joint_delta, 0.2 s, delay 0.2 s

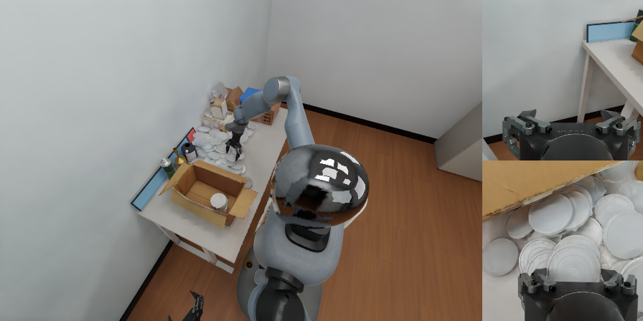R joints -111 -45 21 79 80 14 -47, 441 -439 77, 8 36 -93, 91 -41 -8, 85. L joints 108 -80 -72 -136 -13 35 44, 306 318 113, 78 -23 -57, -28 -96 1, 103. Camera 78 240 1071, 24 -55 -80, -92 -40 0

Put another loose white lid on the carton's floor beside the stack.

R577394585557487475446477
